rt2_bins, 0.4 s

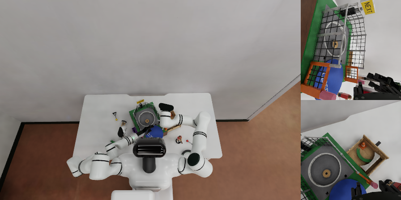R 331 -102 233, 26 -4 -96, -24 -97 -3, 48. L 285 -1 251, 55 -71 -44, 28 -34 90, 46. Camera -129 -25 1441, 48 2 -88, -1 -100 -2

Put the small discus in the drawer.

0 141 161 118 126 122 137 42 108 131 130 104 120 140 59
